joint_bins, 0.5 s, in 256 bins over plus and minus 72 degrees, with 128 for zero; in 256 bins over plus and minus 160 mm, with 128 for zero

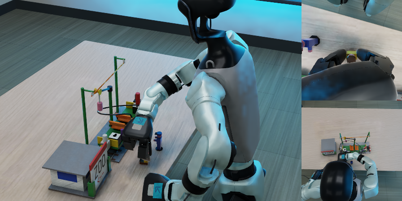R joints -60 -19 71 30 -49 -35 -3, 188 52 28, -18 -3 -98, -27 96 2, 20, tips -10 69 125, -10 95 123, -47 42 56. L joints 43 69 -19 -8 -2 -32 32, 60 184 59, -6 -82 -57, 100 -7 -1, 0, tips 8 76 122, 7 83 124, 46 40 54. Camera -291 1056 861, 37 -79 -50, -91 -42 0

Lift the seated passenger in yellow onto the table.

128 128 127 127 129 128 127 0 128 128 128 128 128 128 128 128 128 128 128 128 128 128 128 128 0 128 128 128 128 128 128 128 128 128
